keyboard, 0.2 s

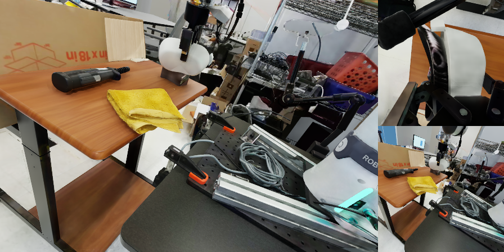R 36 139 691, 7 98 17, -23 18 -96, 80. Camera 253, 16 51 85, 95 -30 0

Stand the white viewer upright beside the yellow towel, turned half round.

> x40
